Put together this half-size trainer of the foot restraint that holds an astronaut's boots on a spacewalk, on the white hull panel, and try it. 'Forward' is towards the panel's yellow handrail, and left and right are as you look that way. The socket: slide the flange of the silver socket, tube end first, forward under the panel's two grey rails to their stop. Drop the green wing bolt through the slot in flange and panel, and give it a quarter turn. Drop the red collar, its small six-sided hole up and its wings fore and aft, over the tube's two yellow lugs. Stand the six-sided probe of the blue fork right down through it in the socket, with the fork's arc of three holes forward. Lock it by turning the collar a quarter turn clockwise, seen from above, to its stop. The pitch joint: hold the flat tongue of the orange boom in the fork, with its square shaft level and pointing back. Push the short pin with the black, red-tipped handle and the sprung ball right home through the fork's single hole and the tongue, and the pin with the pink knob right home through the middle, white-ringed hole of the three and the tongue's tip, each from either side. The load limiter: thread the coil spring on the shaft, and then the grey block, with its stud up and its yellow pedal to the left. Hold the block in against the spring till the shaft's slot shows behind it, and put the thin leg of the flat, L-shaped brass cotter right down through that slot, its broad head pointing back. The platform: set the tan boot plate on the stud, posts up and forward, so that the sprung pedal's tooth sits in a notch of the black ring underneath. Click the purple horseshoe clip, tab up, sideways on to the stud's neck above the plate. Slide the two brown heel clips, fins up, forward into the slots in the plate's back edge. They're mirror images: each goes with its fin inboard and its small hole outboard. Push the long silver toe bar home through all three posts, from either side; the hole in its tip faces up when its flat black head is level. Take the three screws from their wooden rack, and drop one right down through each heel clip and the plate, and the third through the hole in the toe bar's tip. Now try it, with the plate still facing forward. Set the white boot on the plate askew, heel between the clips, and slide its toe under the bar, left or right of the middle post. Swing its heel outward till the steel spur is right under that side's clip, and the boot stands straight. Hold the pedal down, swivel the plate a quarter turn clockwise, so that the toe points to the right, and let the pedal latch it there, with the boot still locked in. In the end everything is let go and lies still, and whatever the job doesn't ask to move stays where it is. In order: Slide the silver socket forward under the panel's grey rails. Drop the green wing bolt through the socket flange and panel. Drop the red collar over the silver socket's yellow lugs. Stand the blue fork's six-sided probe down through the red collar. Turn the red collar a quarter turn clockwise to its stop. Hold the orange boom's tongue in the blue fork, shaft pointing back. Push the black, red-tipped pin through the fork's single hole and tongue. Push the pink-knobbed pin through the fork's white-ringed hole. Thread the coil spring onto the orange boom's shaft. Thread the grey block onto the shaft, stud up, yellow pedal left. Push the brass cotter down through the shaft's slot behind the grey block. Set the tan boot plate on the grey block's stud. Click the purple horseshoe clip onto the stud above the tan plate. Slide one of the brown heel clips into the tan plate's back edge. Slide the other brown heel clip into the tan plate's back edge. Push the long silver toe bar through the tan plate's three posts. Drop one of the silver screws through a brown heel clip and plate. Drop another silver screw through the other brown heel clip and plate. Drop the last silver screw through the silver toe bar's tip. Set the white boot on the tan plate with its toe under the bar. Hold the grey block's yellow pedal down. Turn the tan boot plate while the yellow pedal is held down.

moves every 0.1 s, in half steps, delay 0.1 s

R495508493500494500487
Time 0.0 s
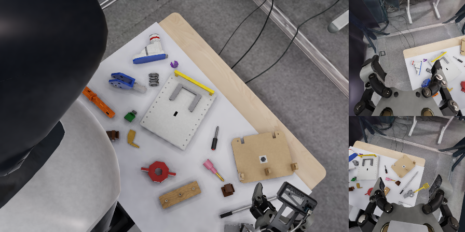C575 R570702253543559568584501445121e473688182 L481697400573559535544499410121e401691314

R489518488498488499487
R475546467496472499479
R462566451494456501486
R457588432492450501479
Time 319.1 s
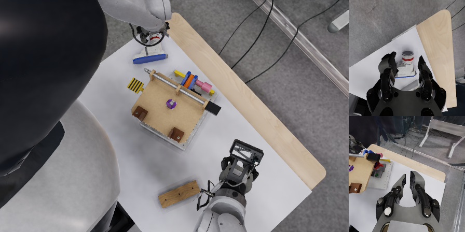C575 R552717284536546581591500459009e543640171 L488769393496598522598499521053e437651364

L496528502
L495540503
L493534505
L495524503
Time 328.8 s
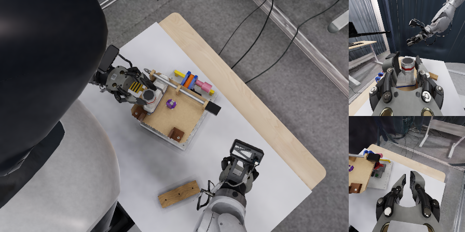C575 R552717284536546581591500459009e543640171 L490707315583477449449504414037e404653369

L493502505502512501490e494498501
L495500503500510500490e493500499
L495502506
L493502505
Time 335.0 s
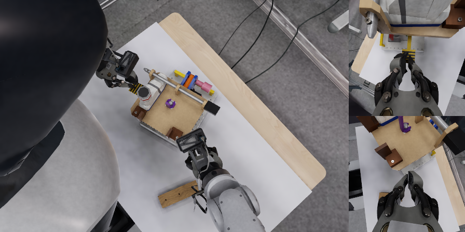C575 R518734291468563571590496544000e549645184 L476743334568566470455506411000e390636373

L499508502
L499508502
L500500500
L500500500
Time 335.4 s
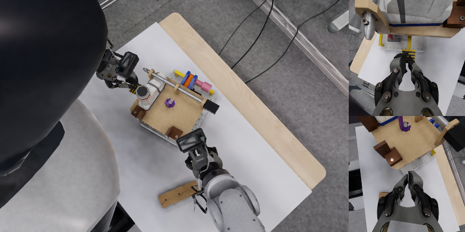C575 R518734291468563571590496544000e549645184 L476744334568566469455505411000e391637373

L499498502
L499498502
L497496500
L496496502
hold
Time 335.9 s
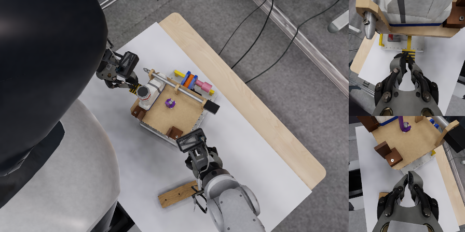C575 R518734291468563571590496544000e549645184 L476743334568566470455505411000e390637373

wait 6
R499498502
R495498503500498497500
R491496508498498496500
R487492510497498495500
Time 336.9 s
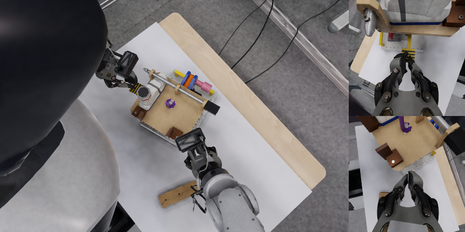C575 R517734291469564570590496544000e549645184 L476743335568566470455505411000e390637373

R485490509
R484492507500498497500
R483498499
R479498494
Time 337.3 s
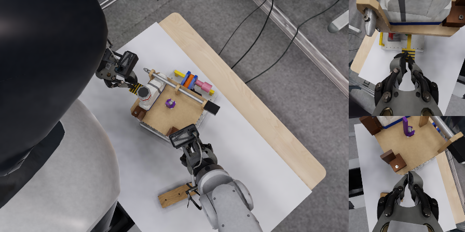C575 R515732292470565569589494545000e549645185 L476743335568567469455505411000e390637373

R476502488
R476504488
R472506487
R466506488
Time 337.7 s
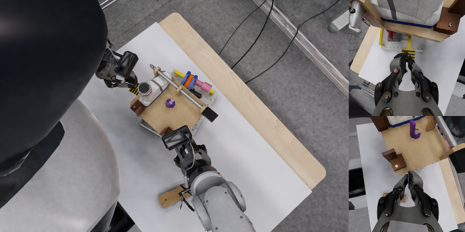C575 R510732291470565570589493545000e549646185 L476743335568567469455505411000e390637373

R462504490
R459504493
R458504494
R460504496
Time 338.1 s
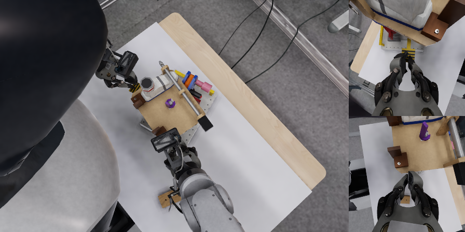C575 R504733290470565570589493544000e549648185 L476743335568567469455505411000e390637373

R460504499
R460504501e494524508
R458504504e492526509
R461502510
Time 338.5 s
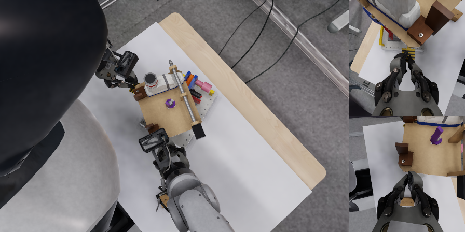C575 R496734290470566569589493545000e548651187 L476743335568567469455505411000e390637373

R463502511
R463500514
R465502515
R465502518
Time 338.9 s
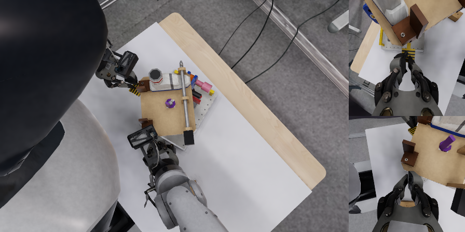C575 R490734293470566569589494545000e548655191 L476743335568567469455505411000e390637373

R468502520
R470502522
R473502524
R476502524
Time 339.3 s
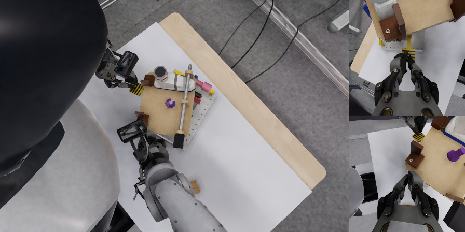C575 R483735297470566569589494545000e547659197 L476743335568567469455505411000e390637373

R482502519
R487502513e492518509
R495502506e493512502
hold
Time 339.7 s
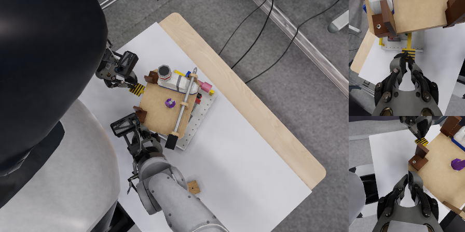C575 R480735300469565569589494545000e546662200 L476743335568567469455505411000e390637373

hold
hold
R500502503 L500496500
R499502504 L500492500
R499500504 L500488500
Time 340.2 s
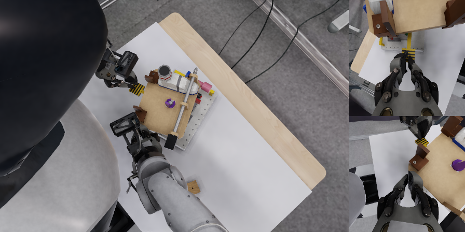C575 R479735300469565569589494545000e546663201 L476743335568567470455505411000e390636373

R499500504 L500486500
R498500506 L500486500
R498500506 L501488498
R498500506 L501488498
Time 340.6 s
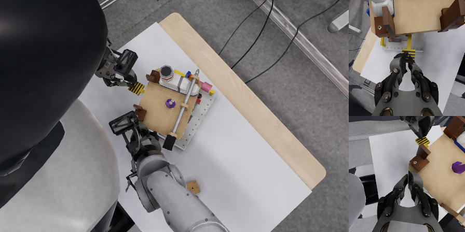C575 R479735301469565569589494545000e546664202 L476740335568567470455505411000e388635373

R498500506 L498488499
R497502507 L499488502
R497502507 L500488500
R497500507 L500486500
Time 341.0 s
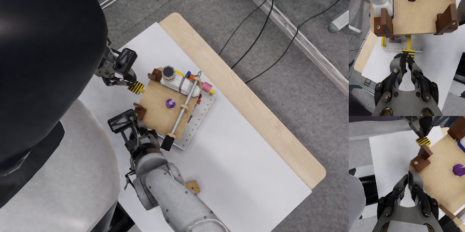C575 R478735302469565569589494545000e546664203 L476738334568567470455505411000e387634373

R498500506 L500488500
R498500506 L499488502
R497502507 L500488500
R497500507 L500486500
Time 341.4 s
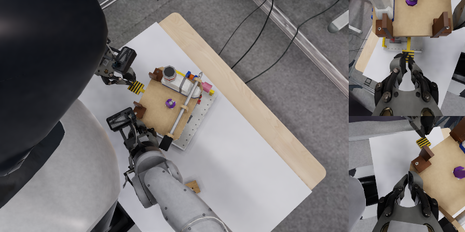C575 R477735303469565569589494545000e545665204 L475736334568567469455505411000e385632373

R497500507 L500486500
R497502507 L502486501
R499502504 L502490501
R498500506 L502494501
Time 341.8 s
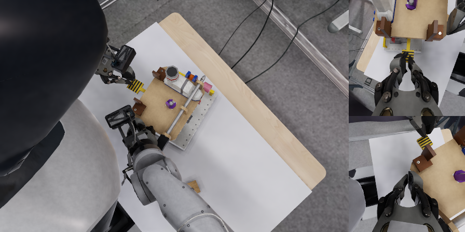C575 R476735305470565569589494545000e545666206 L475733334568567469455505411000e384631372

R495500509
R494500511
R497502507
R498502509
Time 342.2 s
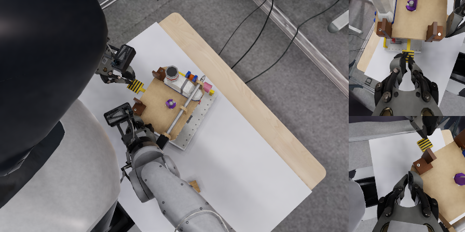C575 R475735306469565569589494545000e545667207 L475733334568567469455505411000e383631372

R497500510
R498500512
R498500512
R498500512
